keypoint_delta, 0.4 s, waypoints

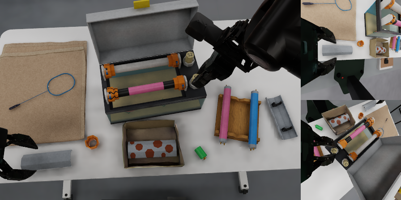R 134 675 374, -30 94 18, 50 0 87, 23. L -350 773 154, 50 87 4, 11 -2 -99, 64. Camera 824, -1 91 41, 100 1 0

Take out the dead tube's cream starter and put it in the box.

R502501505504500492487500485 L516454513501500497498500506
